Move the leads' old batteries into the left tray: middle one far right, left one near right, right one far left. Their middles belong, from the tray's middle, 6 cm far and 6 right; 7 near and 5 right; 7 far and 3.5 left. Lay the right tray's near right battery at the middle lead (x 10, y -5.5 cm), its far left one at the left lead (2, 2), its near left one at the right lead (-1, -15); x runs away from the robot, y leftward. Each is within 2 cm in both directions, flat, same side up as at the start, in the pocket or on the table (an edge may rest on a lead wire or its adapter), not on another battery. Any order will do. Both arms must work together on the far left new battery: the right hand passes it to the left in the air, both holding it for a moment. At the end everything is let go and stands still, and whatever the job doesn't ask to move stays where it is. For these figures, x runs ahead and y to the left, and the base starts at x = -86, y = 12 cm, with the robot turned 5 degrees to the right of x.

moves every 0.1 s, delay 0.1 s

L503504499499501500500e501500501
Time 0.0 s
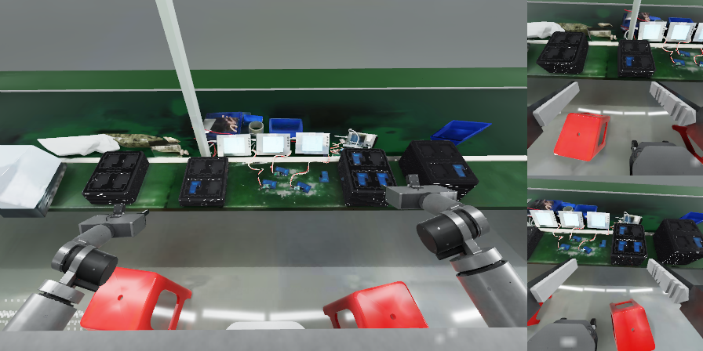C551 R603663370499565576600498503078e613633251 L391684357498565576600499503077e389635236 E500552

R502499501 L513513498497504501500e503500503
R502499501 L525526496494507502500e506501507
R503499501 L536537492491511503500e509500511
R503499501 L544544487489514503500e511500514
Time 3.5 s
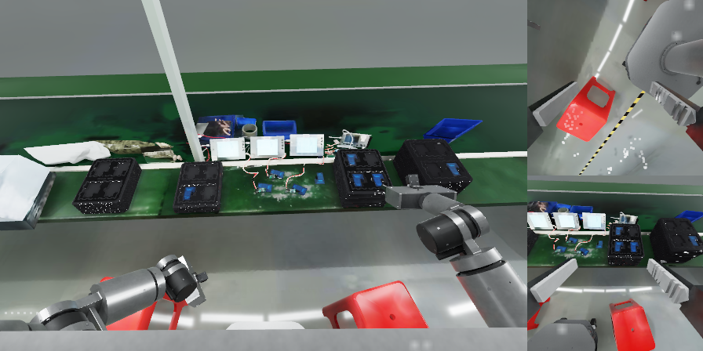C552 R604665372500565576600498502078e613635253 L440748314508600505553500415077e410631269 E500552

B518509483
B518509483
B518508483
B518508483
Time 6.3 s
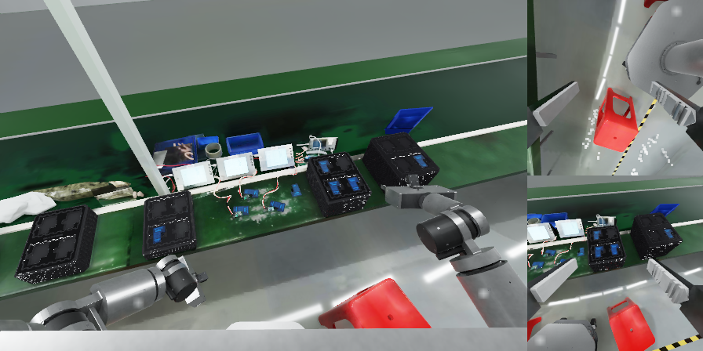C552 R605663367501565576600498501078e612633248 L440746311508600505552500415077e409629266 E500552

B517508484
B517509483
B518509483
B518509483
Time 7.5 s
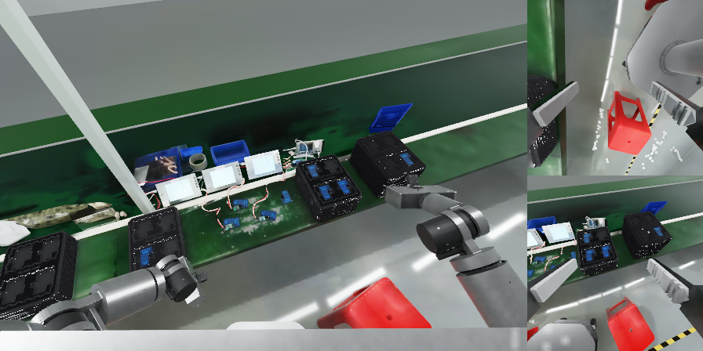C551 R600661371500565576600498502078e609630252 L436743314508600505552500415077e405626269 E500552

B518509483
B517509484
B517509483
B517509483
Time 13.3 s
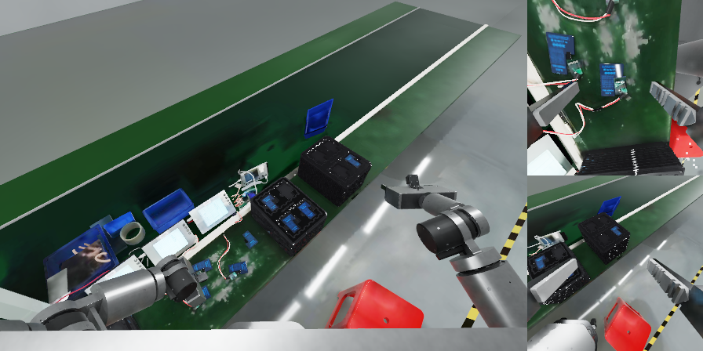C551 R605667370499565576600498503074e616636252 L441749311508600505553500415073e412632266 E500552

R502511492494500500500e519501505 L502513503
R502510492495500500500e525506507 L502512505
R504511493495500499500 L501514502
R502511493495500500500 L500514502
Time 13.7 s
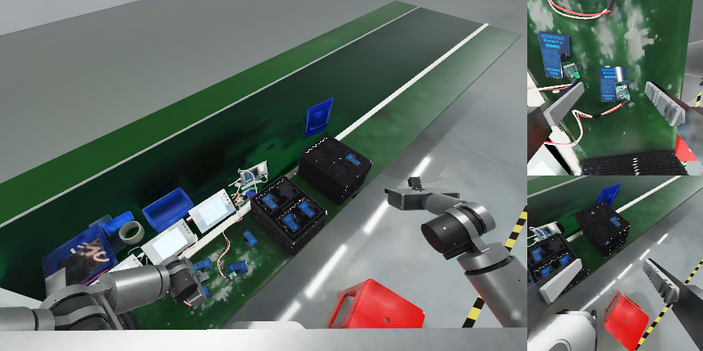C551 R604666362501571571600498501068e617632249 L439749311509599506552501414066e411626270 E500552

R502511493496500500500e518507507 L500513502e498511507
R501510494496500500500e522504508 L501513501e497511507
R503509494496500500500 L499512501
R502508495496500500500 L500511501500501500500
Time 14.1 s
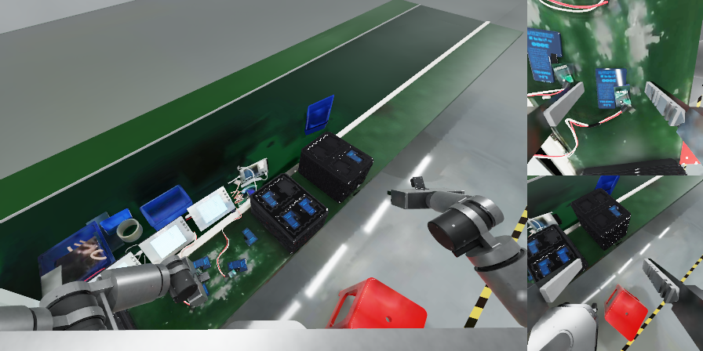C552 R603666360501575566600498501068e622631252 L438751312509599505551500414066e409626273 E500552

R501508495497500500500 L500510501
R501506497498500500500e513500505 L500508501
R501505497498500500500e515498506 L500507501
R502504497497500500500 L502505503
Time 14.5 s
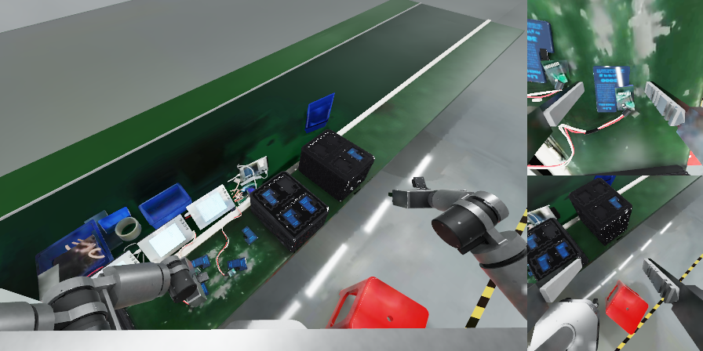C551 R610662361500578563600498502068e632627257 L444749312508600505552500415066e418623275 E500552

R501506497 L500507501
R501505497498500500500 L500506501
R501505497 L500506500
R500504498499500500500e509499504 L500505500
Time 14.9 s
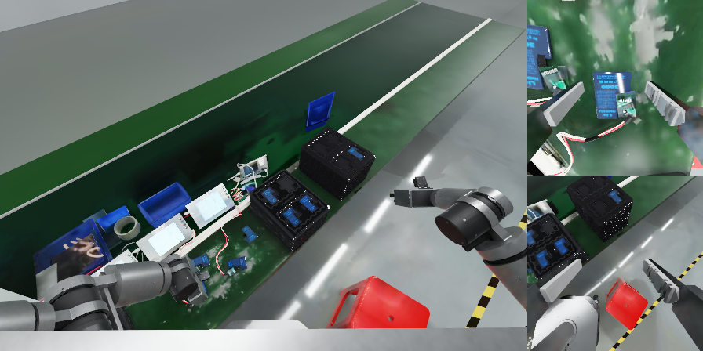C551 R607662357501580560600499501068e630626257 L441749313509599506551500414066e415623276 E500552

R500504498498500500500e510498505 L500505501
R502503498 L502504502
R501503498 L500504500
R500503498499500500500 L500503500
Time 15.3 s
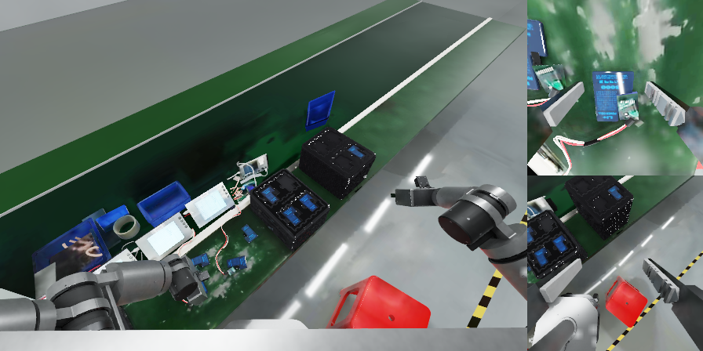C551 R609661359500581559600499502068e634624260 L443748314509599505552500414066e417621278 E500552

R501502499 L500503500
R500503498499500500500 L500503501
R500503498 L500503501
R500503499499500500500e505500504 L500504500
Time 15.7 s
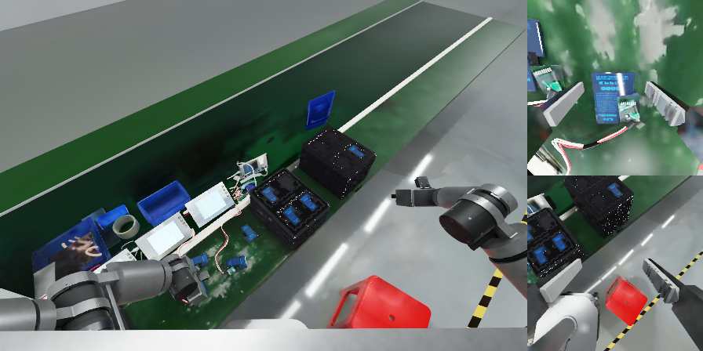C552 R608663359500582558600499502068e635625261 L443750314509599506552500415066e418623277 E500552

R501502499e506498505 L500503500
R501502499499500500500 L500503500
R500502499 L500503501
R500503499499500500500 L500503501
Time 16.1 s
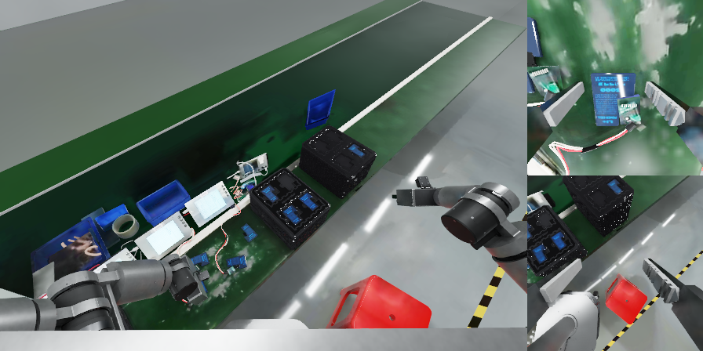C552 R609663358500583556600499502068e636624262 L443750314509599506552500415066e418623277 E500552

R501503498 L500503500
R501502498499500500500 L500504500
R500502499 L500503500
hold
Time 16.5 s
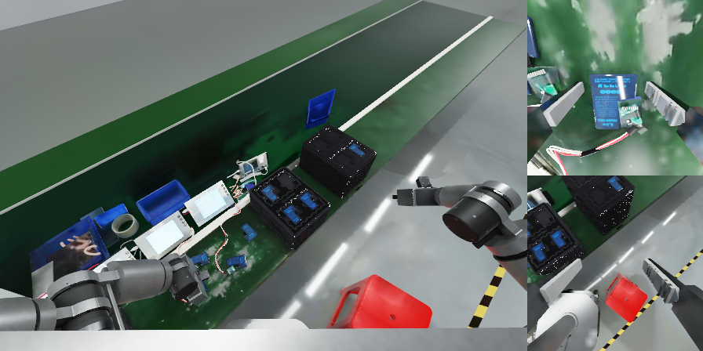C552 R609662357500583555600499502068e636624263 L443750314509599506552500415066e418623277 E500552

hold
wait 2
L500502500
L500503500
L499504500
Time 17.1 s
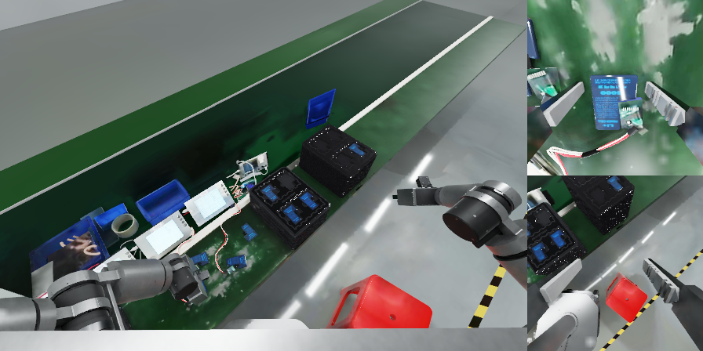C552 R601663357500583555600499502068e629625263 L436751315509599506552500414066e411624278 E500552

L499503500e497504500
L500502500499500500469
L500501500499500500469
L500501501500500500485
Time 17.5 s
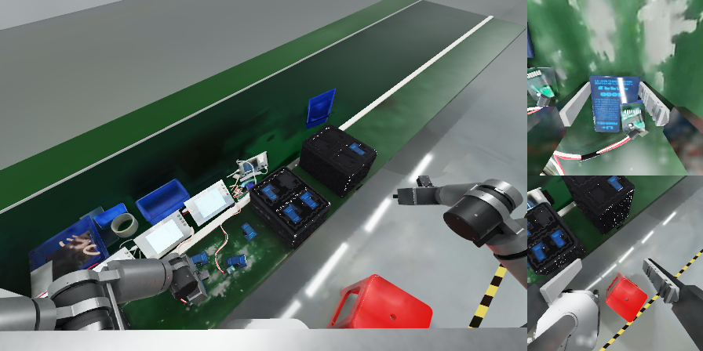C552 R601663357500583555600499502068e629625263 L435751314509599505552500414050e411624278 E500552

L500501500501500500485
L500501500501500500485
L503499501
L506499503
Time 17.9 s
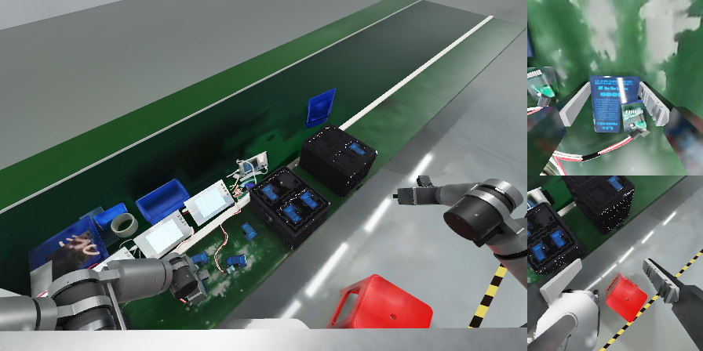C552 R601662357500583555600499502068e629625263 L435751314508600505552500414050e411624278 E500552

L507499504e499502502
L505500503e498504502
L504495502
L502490501
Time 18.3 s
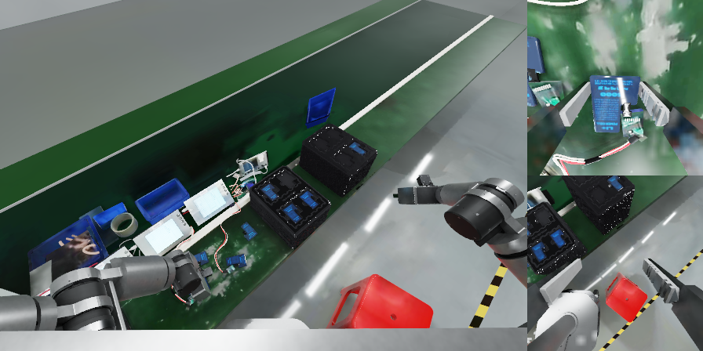C552 R601662357500583555600499502067e629625263 L439749317509599506552500414050e410624278 E500552

L498489500e475515487
L499490501
L499495502
L498500502
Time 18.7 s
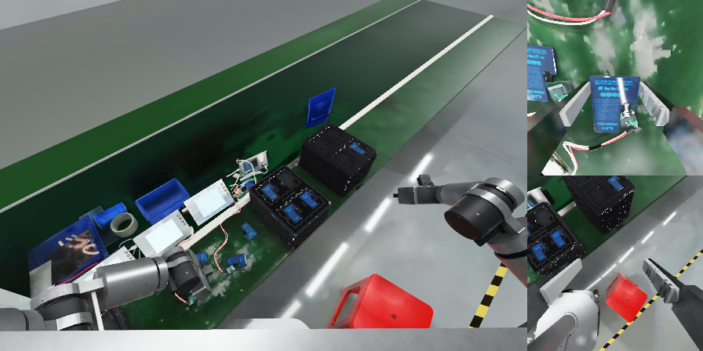C552 R601662357500583555600499502067e629625264 L440744317509599506551500414050e402629274 E500552

L498501502
L498500502
L498501502
L499501502
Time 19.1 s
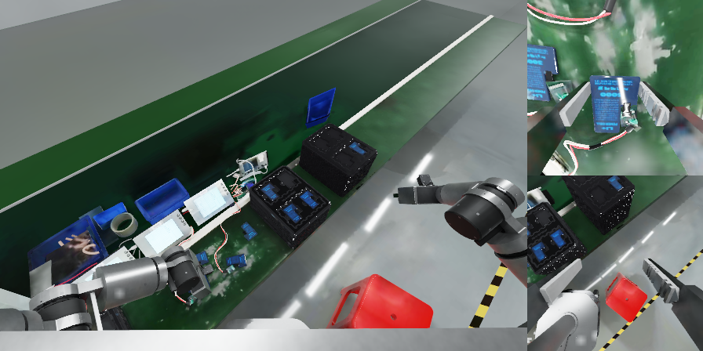C552 R601661357500583555600499502067e629625264 L439744317509599505551500414050e401629274 E500552

hold
hold
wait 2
L501501498499499500490e500501499
L505501491498496498490e499504494
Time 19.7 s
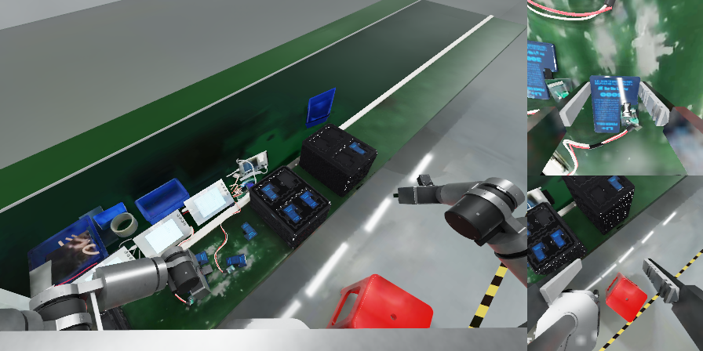C552 R601661357500583555600499502067e629625264 L439744316509599505552500415050e401629273 E500552

L509501483498491497490e495509485
L511502476497486497490e495513477
L511501471496482496490e495514471
L508498469495478496490e492516465
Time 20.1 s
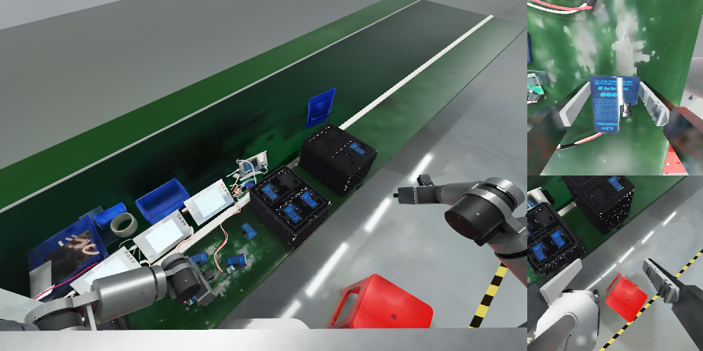C552 R601661357500583555600499502067e629625264 L444744309513599504566494425050e400633266 E500552

L501496468495474497490e491515460
L494494469496470498490e490514455
L485492470496468499490e490511452
L475489472496466500490e491508450
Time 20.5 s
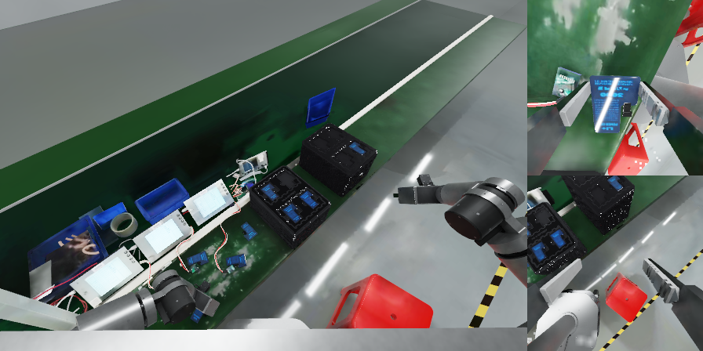C552 R601661357500583555600499502067e629625264 L444741297516599504590487459050e397638249 E500552

L465487473496465502490e491504449
L456486473497464504490e491501451
L450485474498464505490e491498452
L447484474499467506490e492495456
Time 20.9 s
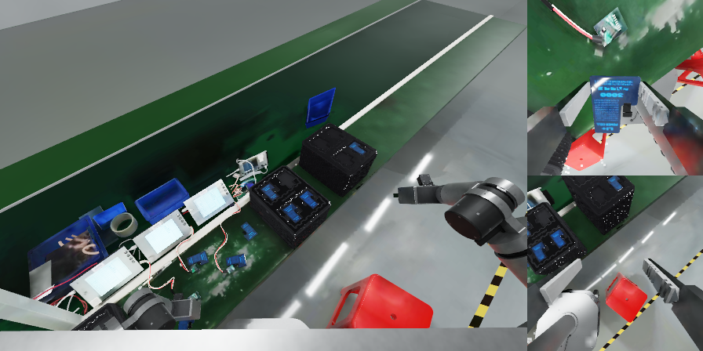C552 R601661357500583555600499502067e629625264 L429734287510599507599489513050e393639228 E500552

L448483475499470507490e493493460
L451483476500473507490e494492466
L458485480500478506490e494493472
L468488484500484504490e496494480
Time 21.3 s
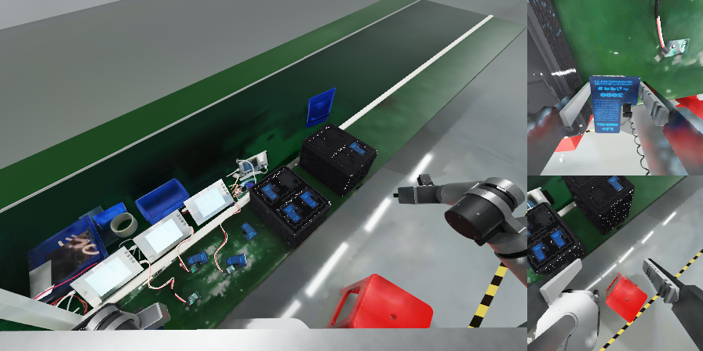C552 R601661357500583555600499502067e629625264 L408727277497600508584498554050e390637212 E500552

L482493491501491502490e498496488
L493498496500497501490e499499495
L498500499
hold
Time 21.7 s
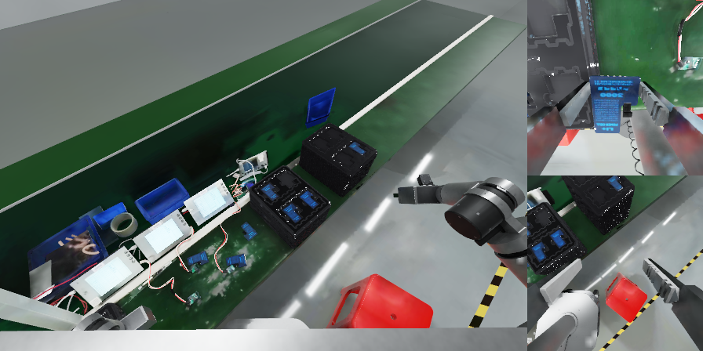C552 R601661357500583555600499502067e629625264 L401724274493599508577500564050e389635207 E500552

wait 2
L496502497e492499498
L484505487501497501490e472496493
L474508476501495501490e452490488
L471508469500496500490e443485489
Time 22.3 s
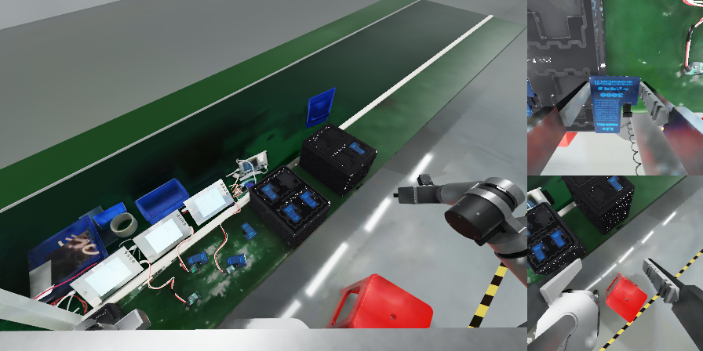C552 R601661357500583555600499502067e629625264 L396725271491599509574500567050e381634206 E500552

L474505468499496500490e447483493
L483503477e465487497
L493502490e486495499
L499501498
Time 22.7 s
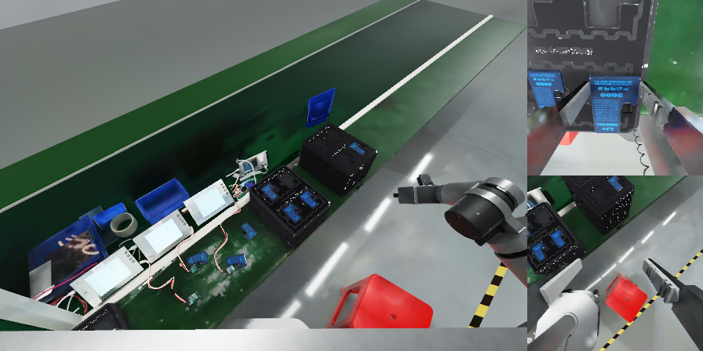C552 R601661357500583555600499502067e629625264 L387727260491599508571501570050e364628203 E500552

hold
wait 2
L499506500e505502498
L498515498500501500490e516504494
L498517497e518504492
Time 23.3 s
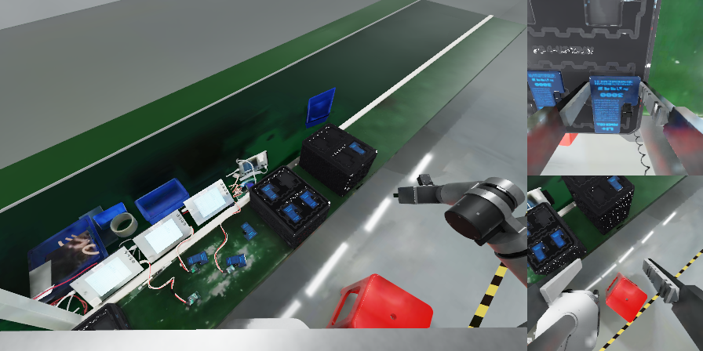C552 R601661357500583555600499502067e629625264 L387729260491599508572501570050e364628203 E500552

L499509498e510502496
L501502500
hold
hold
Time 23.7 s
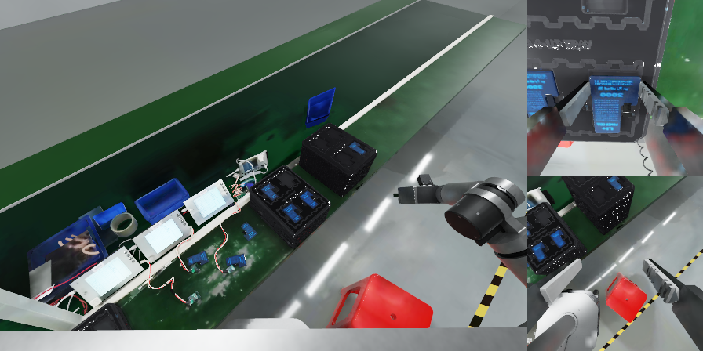C552 R601661357500583555600499502067e629625264 L387732259491599508572501570050e368629201 E500552

hold
L499502501
L499504502
L499505501
L499505501
L500503500500501500517
L500501500500501500517
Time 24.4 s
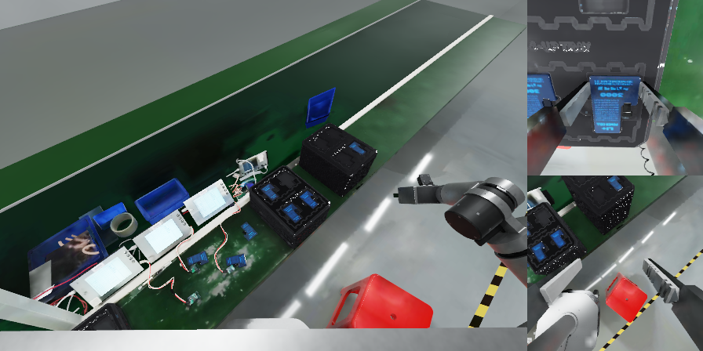C552 R601661357500583555600499502067e629625264 L386733259491599508572501569055e368629202 E500552

L500501500500500500506
hold
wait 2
L500495500
L500489500
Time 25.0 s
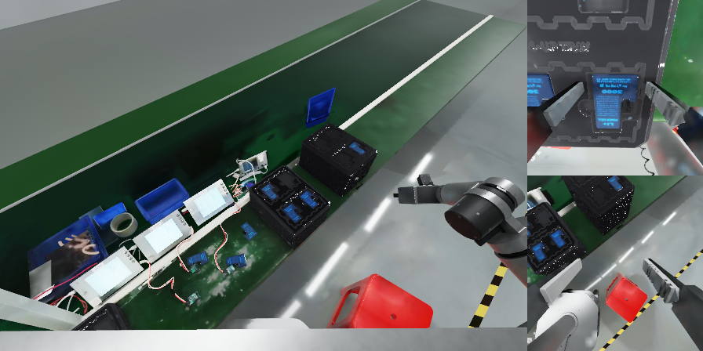C552 R601661357500583555600499502067e629625264 L386733260491599508572501569067e368629202 E500552

L500487499
L500493499
L501493501
L502489504
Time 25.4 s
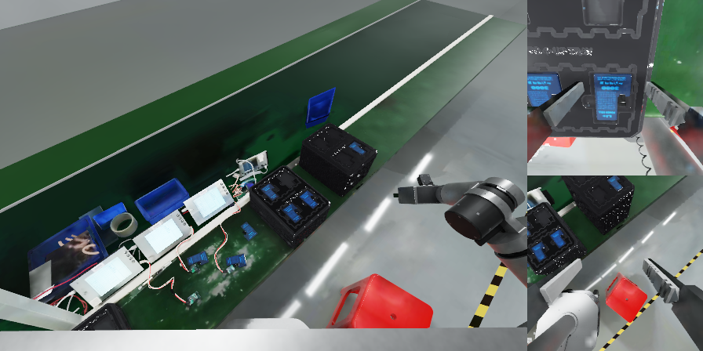C552 R601661357500583555600499502067e629625264 L387729260491599509572500569067e368628201 E500552

L503488505
L502492503
L501498501
hold
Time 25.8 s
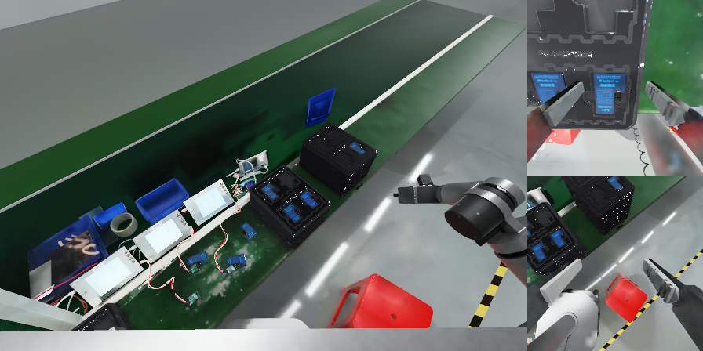C552 R601661357500583555600499502067e629625264 L387725261491599508572501569067e368628201 E500552

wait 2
L503502502500502499500e500502502
L512505508500506498500e501505509
L523509517500511496500e503511520
L533512527500516494500e505514530
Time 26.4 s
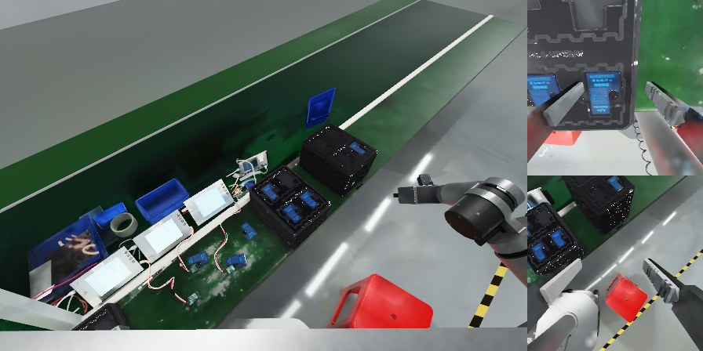C552 R601661357500583555600499502067e629625264 L391726264494599508577499564067e368630204 E500552

L542512536500520493500e507517540
L547510543501525493500e508516548
L549508548503528493500e509514554
L548504552504530494500e509510560
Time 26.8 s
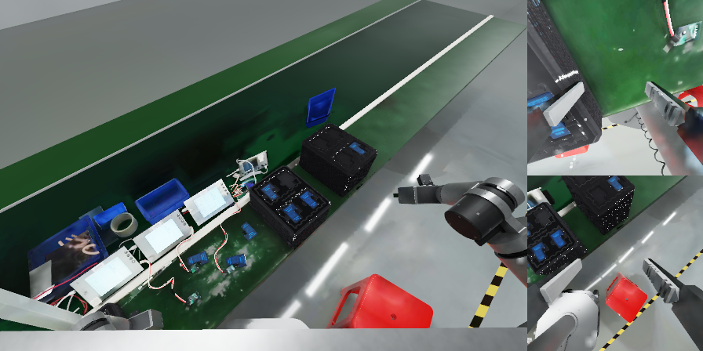C552 R601661357500583555600499502067e629625264 L409731279507599508593491534067e371636222 E500552

L545500555504531495500e510505565
L539496558505532497500e511499567
L533491560506531499500e511493567
L525487560507529500500e511487564
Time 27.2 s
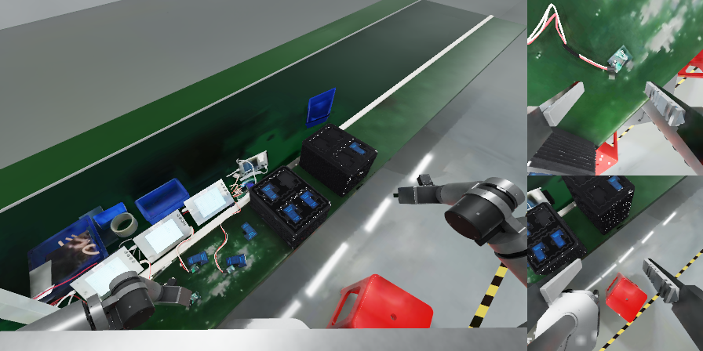C552 R601661357500583555600499502067e629625264 L426731301517598508598485486067e375636248 E500552

L517484560508528502500e510482560
L511482558507525503500e510478555
L505480555507521504500e510476549
L501480548507517504500e508477540
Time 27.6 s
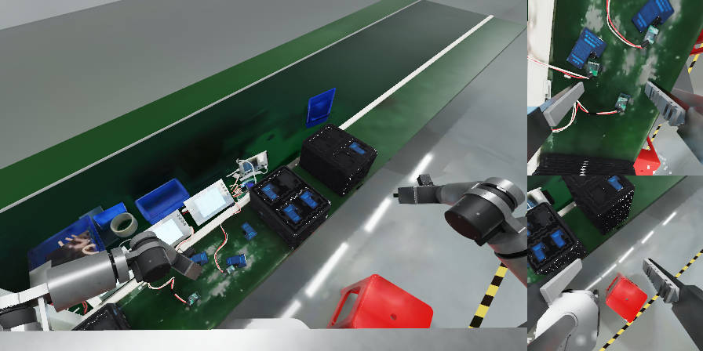C552 R601661357500583555600499502067e629625264 L432724325517598511584491447067e379629272 E500552

L499482540506514504500e507479531
L498486530504510503500e506484523
L499491518502505502500e504490513
L500496507e502497505
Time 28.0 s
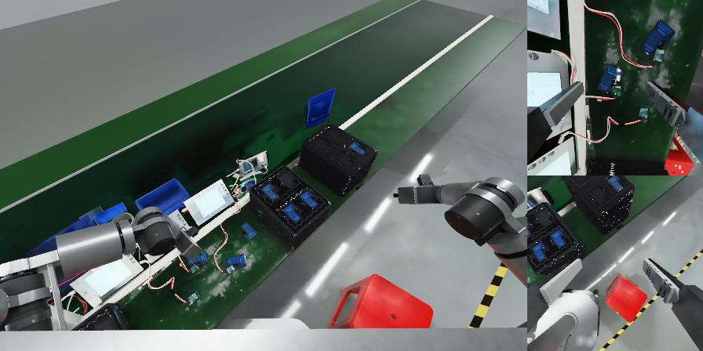C552 R601661357500583555600499502067e629625264 L432718340514598515573500432067e381621284 E500552

hold
hold
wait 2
R501505497497500500500 L500507501500502500500
R502510493495500500500 L500513500500504500500
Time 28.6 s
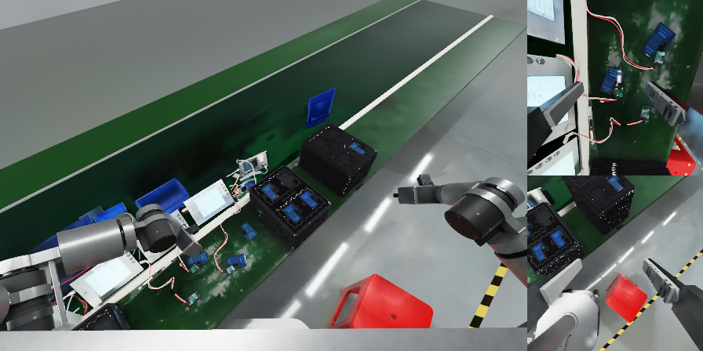C552 R601662357500584554600499502067e629625264 L432718341514598515572500431067e382621285 E500552

R502511492495500500500 L501514500500505500500
R501511492494500500500 L500514500500505500500e514508492
R501511492494500500500 L500514501500504499500e516509490
R501507495496500500500 L501511498500502499500
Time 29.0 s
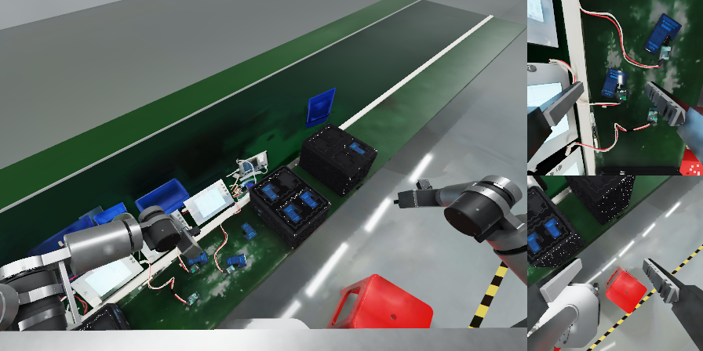C552 R602666354500588547600499502067e629624265 L432723342515598514567500425067e387621285 E500552

R501508494496500500500 L502510500500503500500
R502510493495500500500 L500513500500505500500
R502511492495500500500 L501513501500504500500
R502511492495500500500e506497502 L500514500500504500500e518497504
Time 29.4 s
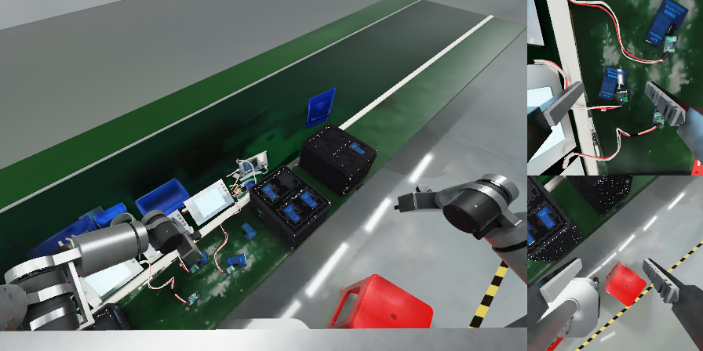C552 R603670351500591541600499502067e629624265 L431729341516598513562500421067e391622285 E500552

R502511492495500500500e506496503 L502513501500505500500
R502508494496500500500 L502510500
R501508494496500500500 L502509501500503499500
R502510493495501500500 L501512501500504499500
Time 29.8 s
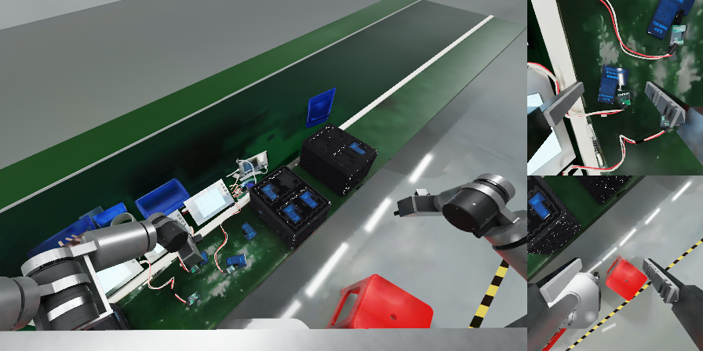C552 R603674348500594535600499502067e630623266 L431734340516598511557500418066e399619287 E500552

R502510492495500500500 L503510503500503499500
R501510493496500500500 L500513500500504500500
R501509494496500500500 L499513500500503500500
R501509495496500500500 L500511500500503500500
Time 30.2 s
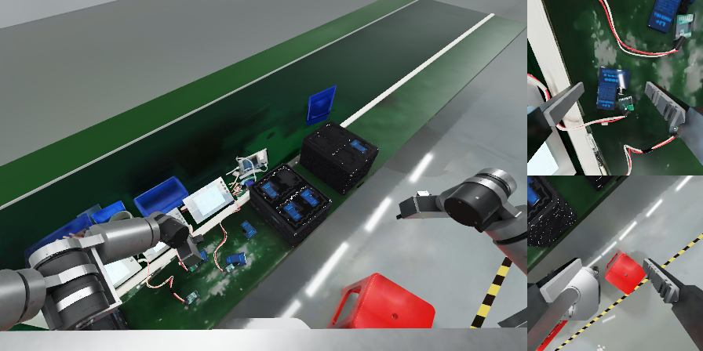C551 R605669343501596528600499502067e631618267 L433730341518598510551500414066e404612290 E500552

R501507496e505502504 L499509500
R501506496497500500500e506502504 L500508500500502500500
R501506496497500500500 L501507501500503500500
R501506497498500501500 L500507500
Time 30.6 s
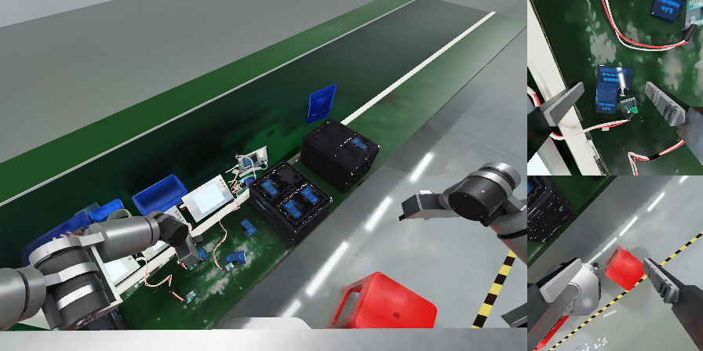C551 R612667342501597524600499501067e638615270 L438729341518598509548500412066e410610291 E500552

R501506497498500500500 L499507500500502500500
R500505497498500500500 L500506501
R501504498498500500500 L500506501500501500500
R501504497 L500506500
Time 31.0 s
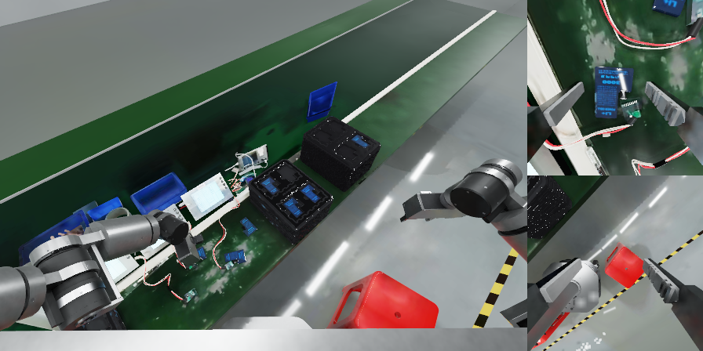C551 R611666341500598521600499502067e638615271 L438729341518598509546500411066e409610291 E500552

R500504498498500500500 L500505500500502500500
R500504498 L500505500
R500502498 L500504500
R500503498499500500500 L499504500
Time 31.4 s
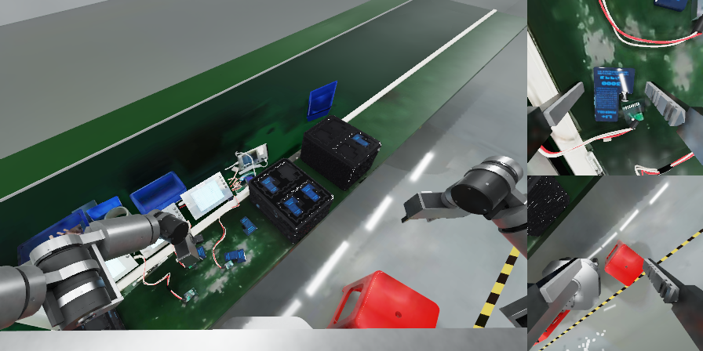C551 R611666340500598519600499502067e638614272 L438729341519598509544500410066e410610292 E500552

R501503499 L500503500500501500500
R501503499499500500500e504499503 L500503500
R500502498e504500503 L500503500500501500500
R501502499499501500500 L500504500
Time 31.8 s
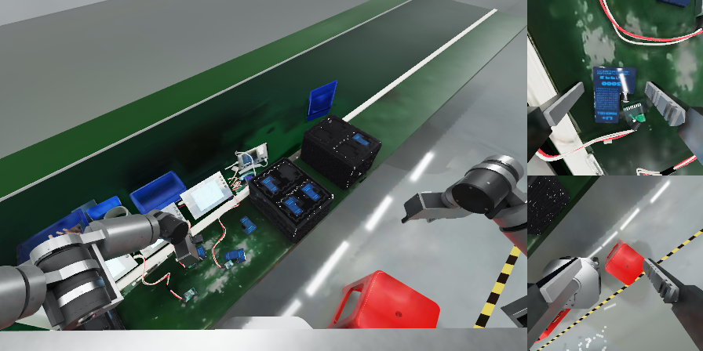C551 R610665339500598518600500502067e636613271 L436728341519598509543500410066e408609291 E500552

R501503499 L500504500500501500500
R500503498499500500500 L500503501
R500503498 L499503500
R500502499499500500500 L500503500499501500500
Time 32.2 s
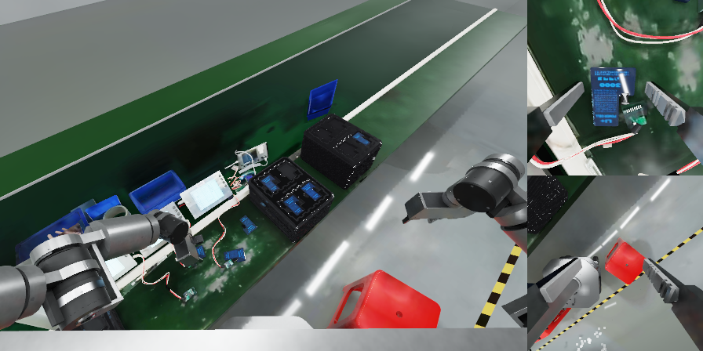C551 R610665338500599516600500501067e637613271 L437728340519598509542500409066e408609291 E500552

R500502499 L500504500
R500503499499500500500 L500504501
hold
hold
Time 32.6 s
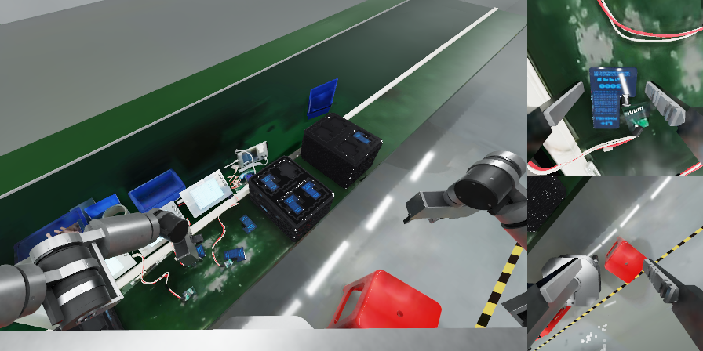C551 R610664337500599515600499502067e637613272 L437728341519598508541500409066e408609292 E500552

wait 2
L499502500
L500503499
L500502500500501500468
L500502500500501500468
L500501500500500500485
